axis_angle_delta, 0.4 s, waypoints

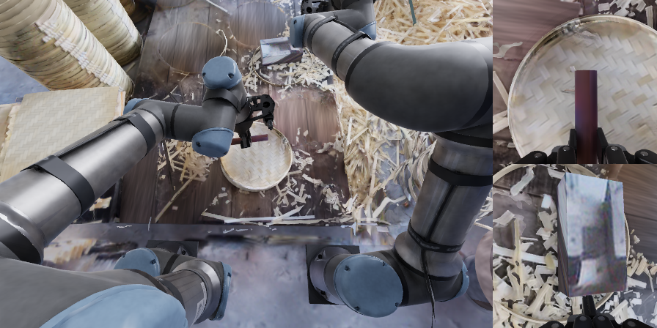R 812 -195 111, 33 26 -91, 92 11 37, 0. L 399 17 100, 2 -14 -99, -99 -16 1, 21. Camera 69 -12 769, 34 4 -94, 3 -100 -4

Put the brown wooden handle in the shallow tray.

right position: 4.4 -2.7 -0.5; rotation: 0.26 0.94 0.21 10.7; gripper: 0.0
left position: -9.2 -3.7 -1.1; rotation: -0.01 -0.15 -0.99 0.9; gripper: 0.0
